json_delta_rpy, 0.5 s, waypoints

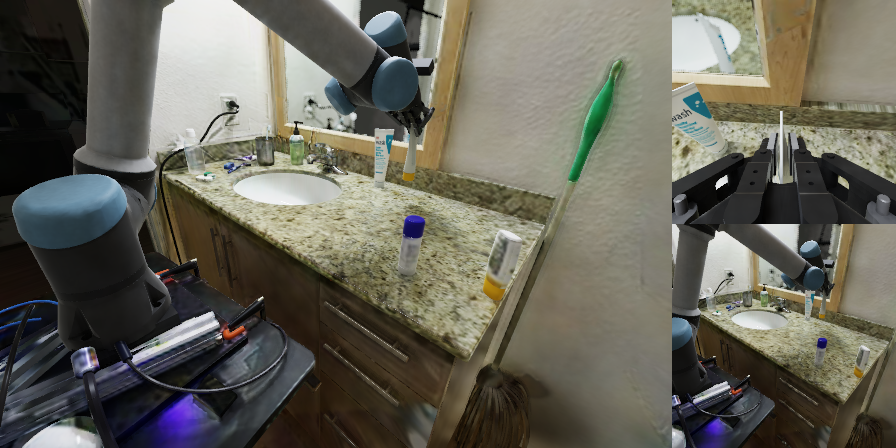R 722 -119 217, 71 4 -70, 7 -100 1, 10. Camera -20 -508 328, 66 60 -45, 68 -73 2

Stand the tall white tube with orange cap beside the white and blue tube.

{"arm": {"position": {"x": 2.9, "y": 6.0, "z": -2.7}, "rotation": {"roll": 0.3, "pitch": -0.1, "yaw": 1.4}, "grip": 0.00}}
